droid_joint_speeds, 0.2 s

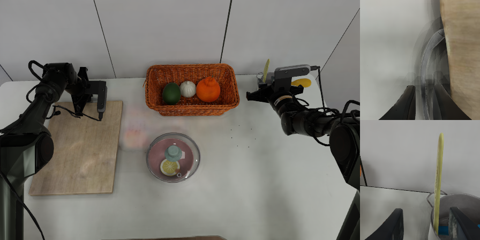R joints -2 120 -63 -8 -34 0, 553 -316 128, 94 2 -35, 5 -100 8, 36. L joints 0 151 -135 0 55 93, 599 279 25, 36 -3 -93, -93 8 -36, 13. Camera 11 -11 750, 55 -3 -84, -5 -100 0

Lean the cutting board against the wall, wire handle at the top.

[-0.08, -0.65, 0.86, -0.10, -0.21, 0.05, 0.23, 0.00, 0.15, -0.17, 0.00, 0.01, 0.00, 0.87]
